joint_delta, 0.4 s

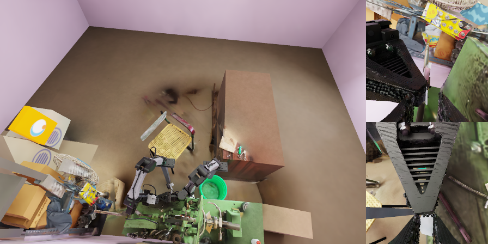R joints -19 116 88 -89 -32 -113, 297 -236 103, -18 63 -75, 97 -1 -24, 14. L joints -44 133 57 77 42 76, 292 -211 92, 6 -100 1, -25 -3 -97, 23. Camera 468 -17 1470, -52 -4 -85, -7 100 0

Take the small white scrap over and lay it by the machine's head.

R500500500500500500498 L500501500499495500501
